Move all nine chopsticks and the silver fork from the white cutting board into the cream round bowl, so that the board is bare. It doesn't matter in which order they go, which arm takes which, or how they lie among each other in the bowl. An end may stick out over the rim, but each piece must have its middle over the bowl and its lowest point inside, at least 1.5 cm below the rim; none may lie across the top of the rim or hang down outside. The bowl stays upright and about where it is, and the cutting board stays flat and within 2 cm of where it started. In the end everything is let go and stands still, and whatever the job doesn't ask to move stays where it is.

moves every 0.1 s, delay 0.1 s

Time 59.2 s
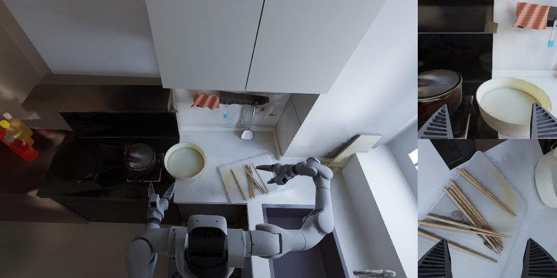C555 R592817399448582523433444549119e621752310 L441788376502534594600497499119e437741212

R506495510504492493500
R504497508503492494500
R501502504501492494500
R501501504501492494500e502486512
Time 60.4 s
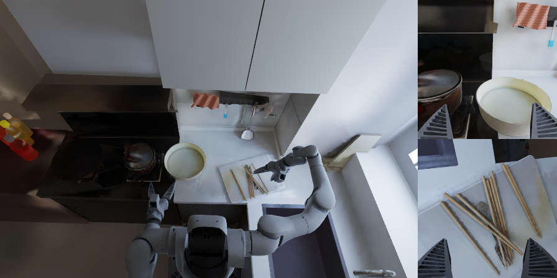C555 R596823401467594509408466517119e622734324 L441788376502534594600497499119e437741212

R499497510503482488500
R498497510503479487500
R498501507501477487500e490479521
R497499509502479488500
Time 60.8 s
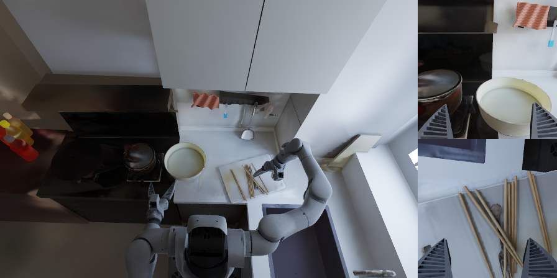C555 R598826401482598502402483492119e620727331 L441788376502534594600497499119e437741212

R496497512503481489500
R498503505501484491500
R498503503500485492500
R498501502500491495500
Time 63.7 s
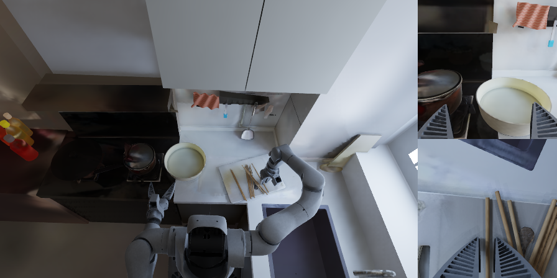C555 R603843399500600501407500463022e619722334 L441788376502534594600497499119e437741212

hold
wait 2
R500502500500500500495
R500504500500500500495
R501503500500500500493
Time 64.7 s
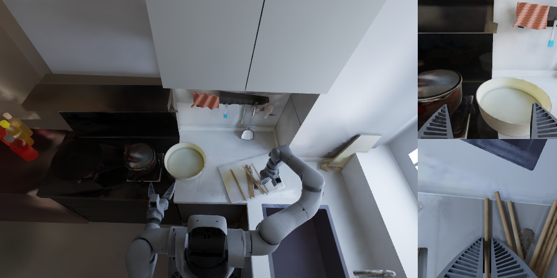C555 R603844398499600501407500463007e619723334 L441788376502534594600497499119e437741212

R500497500500500500495
R501498500500500500495
R500498500500500500495
R500498500500500500507
R500498500
R500498500
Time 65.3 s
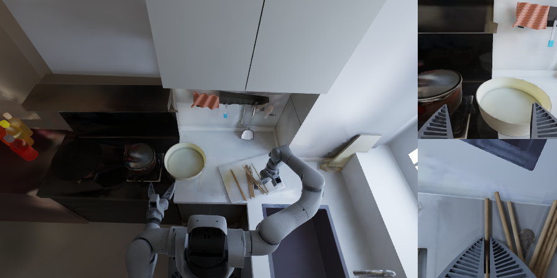C555 R603844398499600501407500463005e619723334 L441788376502534594600497499119e437741212

R500498500
R500498500
R500498500
R500494501
R500490501
R501485501
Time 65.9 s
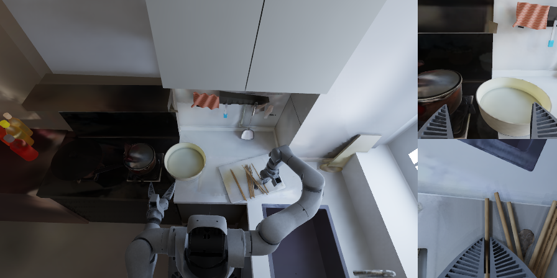C555 R603843398499600501407500462005e619723334 L441788376502534594600497499119e437741212

R500482501
R497478502e501484502
R495475503e500481503
R486471510501500501500
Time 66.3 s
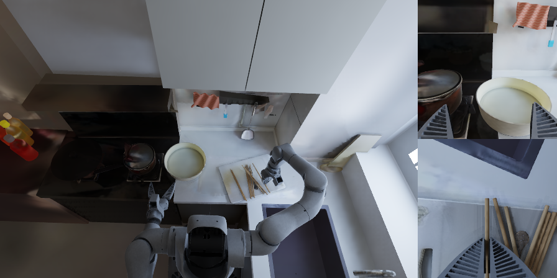C555 R603838396500600500407500463005e619719333 L441788376502534594600497499119e437741212

R478472510500501502500
R467475508499502503500
R460475510499502503500
R451475511499503504500e483482520
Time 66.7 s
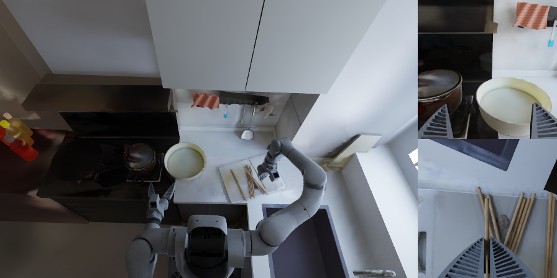C555 R593829399496600499406496465005e617714337 L441788376502534594600497499119e437741212

R444475513499504505500e480480521
R440477519501507505500
R437482517500509505500
R438489515500511505500
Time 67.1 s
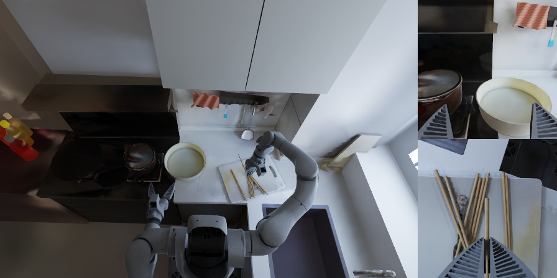C555 R570821403488599497404488473005e610709345 L441788376502534594600497499119e437741212

R437492515501512505500
R437495514500513505500
R436496513500514505500
R437498513500515504500
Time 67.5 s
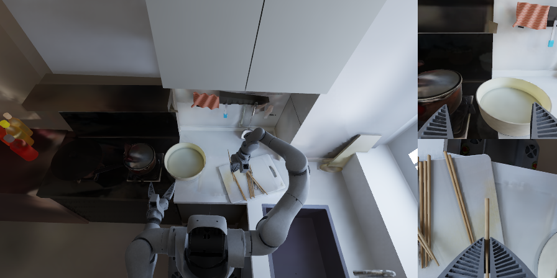C555 R544819409480598500402480491005e602708351 L441788376502534594600497499119e437741212

R437501510500515504500e481512511
R435501509500515504500e480515511
R436503505499515504500
R436502506499516503500
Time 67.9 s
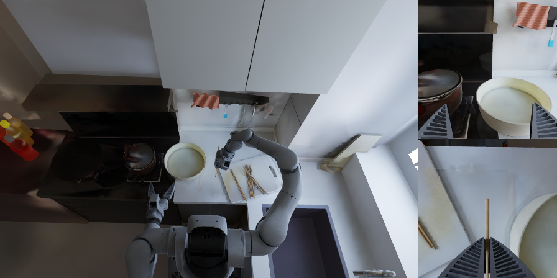C555 R519818416475597506404474513005e594711356 L441788376502534594600497499119e437741212

R434500507500516503500
R434500507500517503500e465517511
R435501506500517502500e461520510
R435504504499518502500
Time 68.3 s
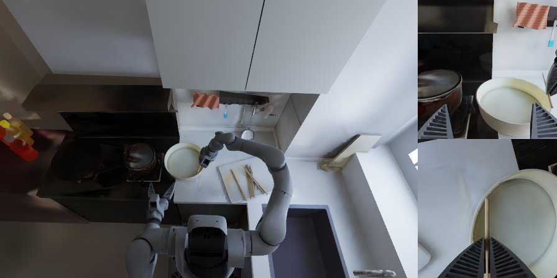C555 R493817421473595514411470535005e582715361 L441788376502534594600497499119e437741212

R435503505500518502500
R441501504500515502500
R446501502500513502500
R457501502499511501500e456518495
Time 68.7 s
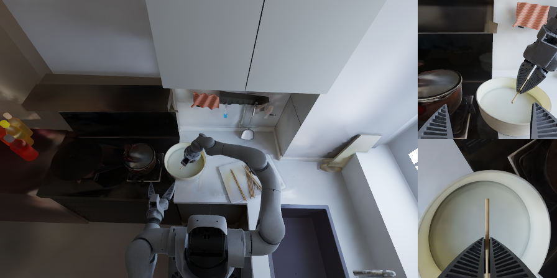C555 R469818426474594521423467555005e563721363 L441788376502534594600497499119e437741212

R464501500499509501500e460517492
R474503500500507501500
R478501500500506501500
R487499500500503500500
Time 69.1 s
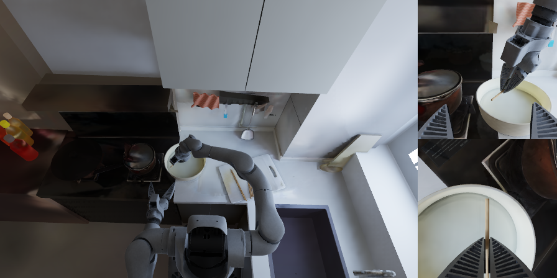C555 R457818427476594524431466564005e549726362 L441788376502534594600497499119e437741212

R494499498
R498500498
hold
R499500498
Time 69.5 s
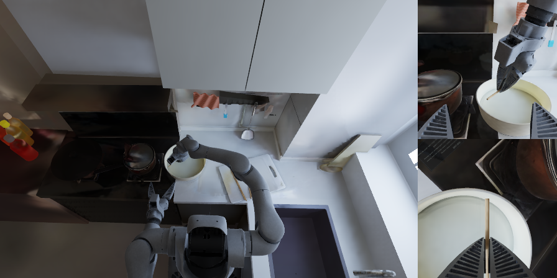C555 R454818427476594525432466565005e545727361 L441788376502534594600497499119e437741212

R499499498
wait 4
R500506504
R499512508
R499521506
R500526503
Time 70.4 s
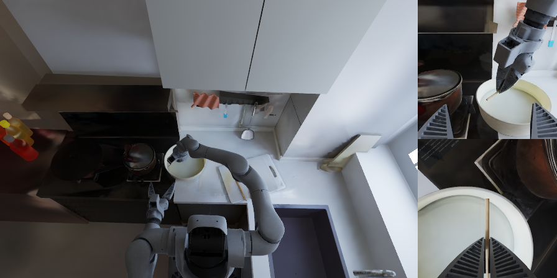C555 R454821429476594524433466566005e544729360 L441788376502534594600497499119e437741212

R500528500
R500529500
R500525499
R500521499
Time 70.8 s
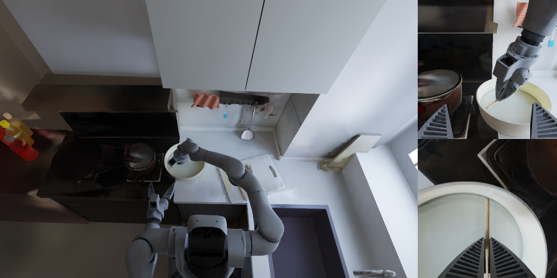C555 R454831429476594524433466566005e541735357 L441788376502534594600497499119e437741212

R500517500e494515492
R500514500e494514492
R501510497
R501505498
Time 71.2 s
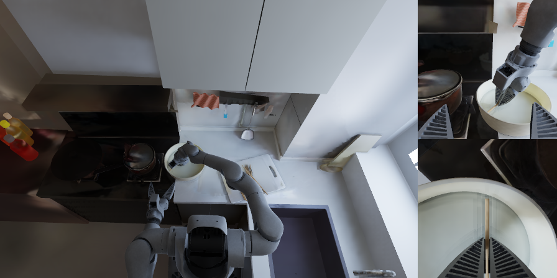C555 R454836429476594525433466566005e538740355 L441788376502534594600497499119e437741212

hold
hold
hold
R500501501500500500524
R500501501500500500524
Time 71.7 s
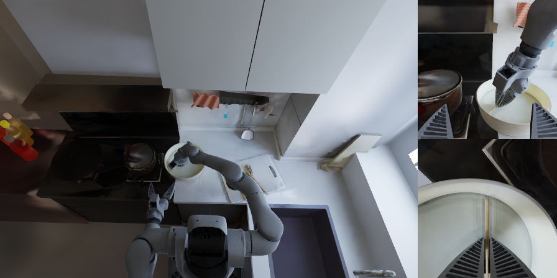C555 R454837429476594524433466566009e538740354 L441788376502534594600497499119e437741212

R500500500500500500515
hold
hold
hold
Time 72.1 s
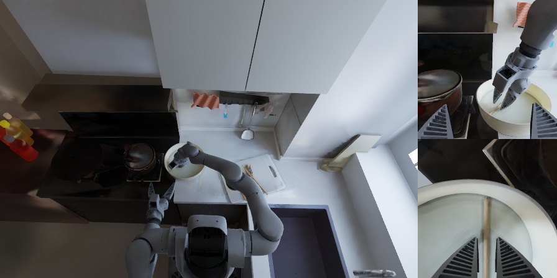C555 R454837429476594524432466565027e538740354 L441788376502534594600497499119e437741212

hold
R503493500
R506487499
R510478500
R512474501
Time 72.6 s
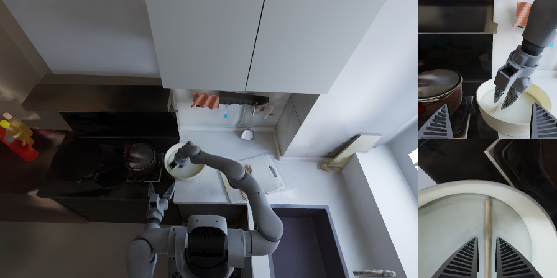C555 R455835428476594524432466565027e542738356 L441788376502534594600497499119e437741212

R517470500500498500500
R522468498500496500500
R536470495500491500500
R548474493500486499500
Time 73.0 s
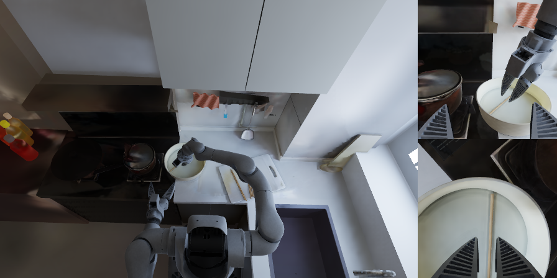C555 R462824426475594523429466562027e555732361 L441788376502534594600497499119e437741212

R555484492499481498500e556487502
R557492493500478498500e550493497
R557498490499477498500
R557499489499478498500
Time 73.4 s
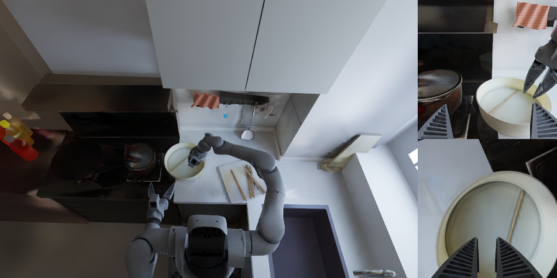C555 R483819421472595514414469540027e575726361 L441788376502534594600497499119e437741212

R557497491500478498500
R559497491500478497500
R561497489500478496500
R563497488501477496500e522500492
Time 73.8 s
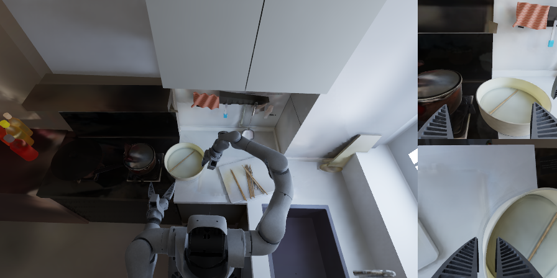C555 R506819415473596504404473510027e587723358 L441788376502534594600497499119e437741212

R565498488501478496500e521502491
R565502484499480496500
R564502483500481495500
R562499484501481495500
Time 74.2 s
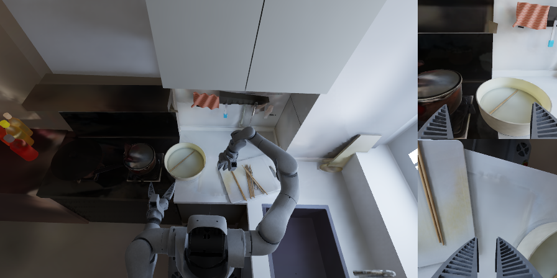C555 R532819411480598499404480480027e595723355 L441788376502534594600497499119e437741212

R558501484501483496500
R554505483500486496500
R550509482500488496500
R547510483501489497500
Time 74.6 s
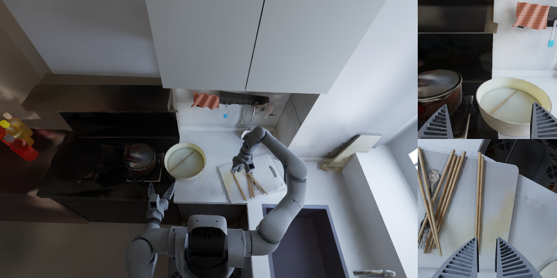C555 R558821404488599497411488456027e604723348 L441788376502534594600497499119e437741212

R546508487504491498500
R547510488504492498500
R546518486504494498500
R543522484504496499500e530498465
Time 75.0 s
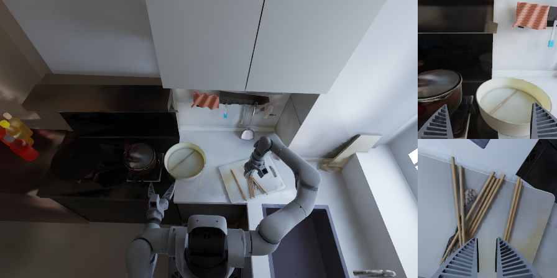C555 R574824401492600502416495446027e614723340 L441788376502534594600497499119e437741212

R535521486504498500500e526496467
R528511497505498501500
R522509498504499500500
R518509495503499500500
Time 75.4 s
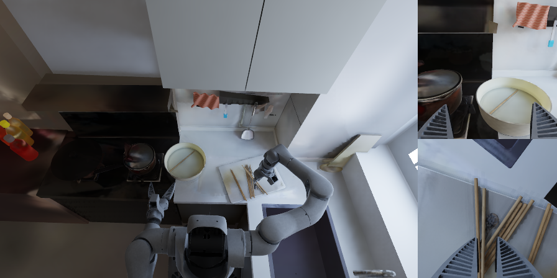C555 R589832397494600507418499442027e622723328 L441788376502534594600497499119e437741212

R509506496
R502503495
R498501497
R498501497
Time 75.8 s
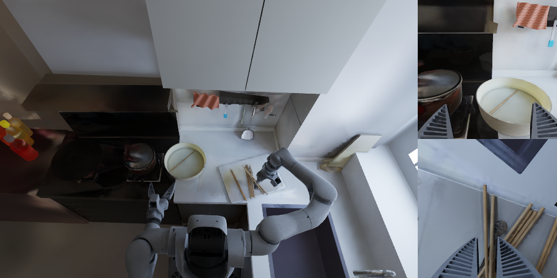C555 R593834396494599510419501442027e625723324 L441788376502534594600497499119e437741212

R498502497
R498502497
R499501498
R499501498
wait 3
R501506500
R501513500500502500500
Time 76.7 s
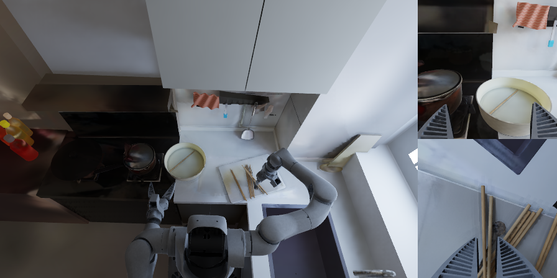C555 R592834396493599509419500442027e625724324 L441788376502534594600497499119e437741212

R502515500
R500514499
R499511499
R500508500
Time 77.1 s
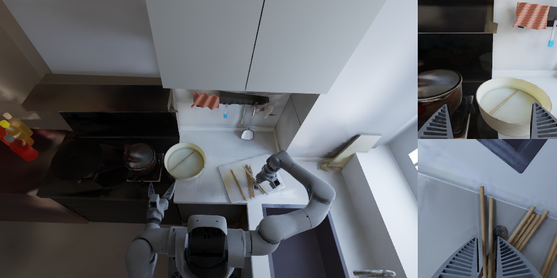C555 R592839395493599510418500443027e624725324 L441788376502534594600497499119e437741212

R501506500e499495502
R501506501e499494503
R499497508
R499497506
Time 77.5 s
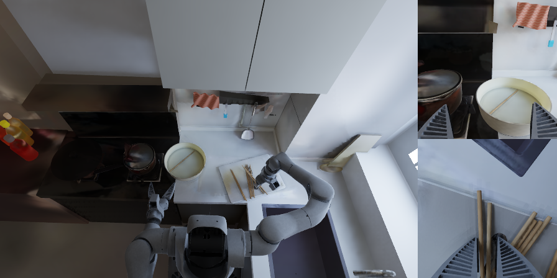C555 R593843394494599509418500443028e624725324 L441788376502534594600497499119e437741212

R500497504
R500498503
R500498503
R500498503
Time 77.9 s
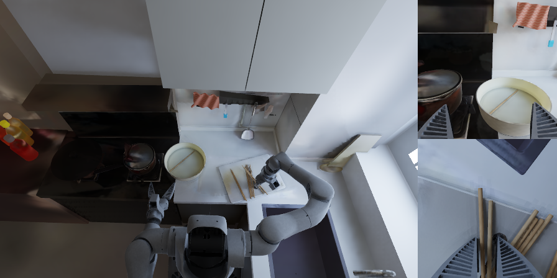C555 R593843395494599509418500443028e624725324 L441788376502534594600497499119e437741212

R500498503
R499499501
hold
hold
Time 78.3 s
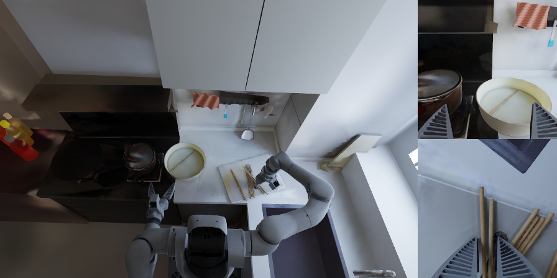C555 R593842395494599509418500443028e624725324 L441788376502534594600497499119e437741212

R500499500500500500495
R500499500500500500495
R500500500500500500493
R500500500500500500493
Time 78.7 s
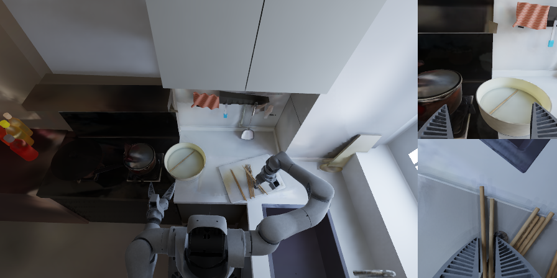C555 R593842395494599510418500443022e624724324 L441788376502534594600497499119e437741212

R500500500500500500493
R500500500500500500493
R500500500500500500494
R500500500500500500495
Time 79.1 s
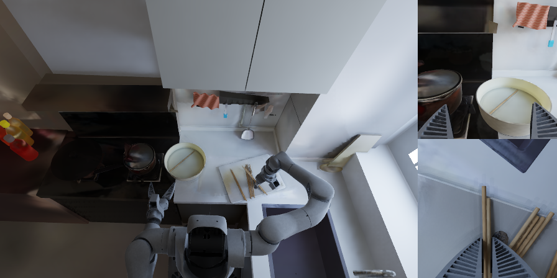C555 R593842395494599510418500443012e624724324 L441788376502534594600497499119e437741212

R500500500500500500495
R500500500500500500495
R500500499500500500495
R500500499500500500507
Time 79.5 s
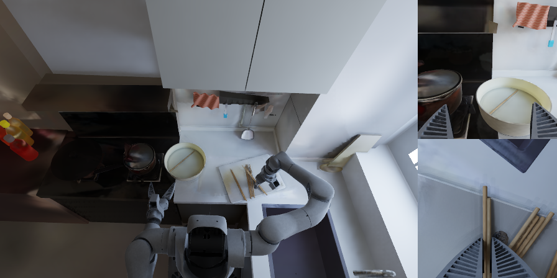C555 R593842395494599510418500443010e624724324 L441788376502534594600497499119e437741212

hold
hold
hold
R500496500
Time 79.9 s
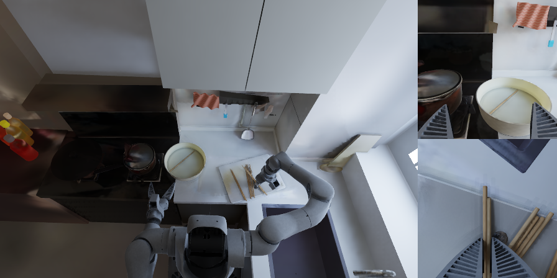C555 R593842395494599510418500443010e624724324 L441788376502534594600497499119e437741212

R500492500
R500488501
R500485501
R497482502
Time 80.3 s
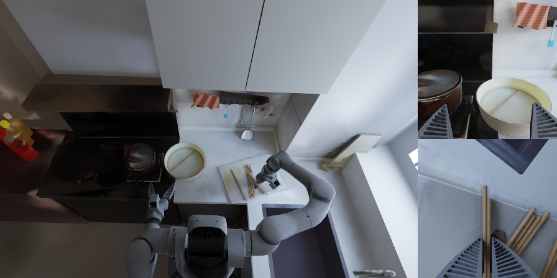C555 R593839395494599509418500443010e624723325 L441788376502534594600497499119e437741212

R494480502499500500500
R487479505498501500500e494485514
R480480506497501500500e490484520
R474477513498501499500
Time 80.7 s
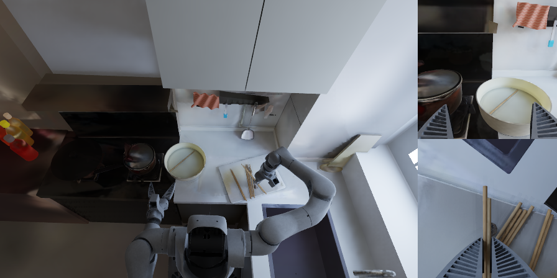C555 R588833395493600506417498444010e623720328 L441788376502534594600497499119e437741212

R468478512497502499500
R461481511496503500500
R456482512495505501500
R454485513496507501500e469482532
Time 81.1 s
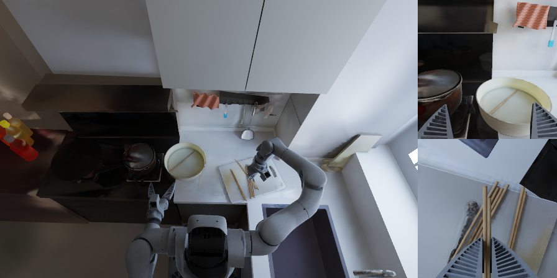C555 R572824399492600500414493450010e614715341 L441788376502534594600497499119e437741212

R453487514497508501500e469480529
R450487520499510502500
R448490519500512502500
R446496517500515502500
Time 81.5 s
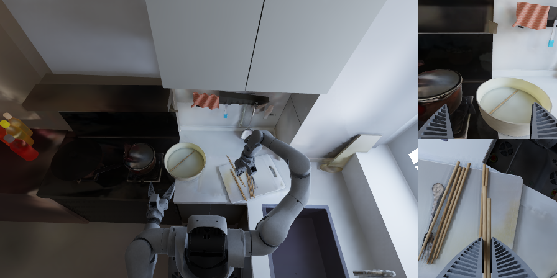C555 R554820403488599497408488462010e604710350 L441788376502534594600497499119e437741212

R443498517500516503500
R443499517500517503500
R441500516500518503500
R441502515500519503500
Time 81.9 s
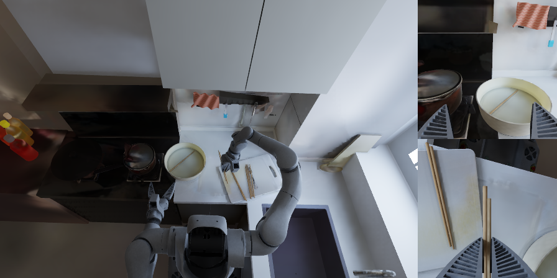C555 R531818409483599499403483485010e594709356 L441788376502534594600497499119e437741212

R441504514500520502500
R440504513500521502500e472517509
R439502513500521502500e470520508
R441506509499521502500
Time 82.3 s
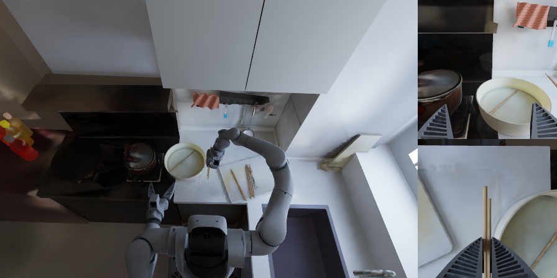C555 R506817417480598506403479513010e583712361 L441788376502534594600497499119e437741212

R440506509500521502500
R440504510500522502500
R441503510500522501500
R442505510500521501500
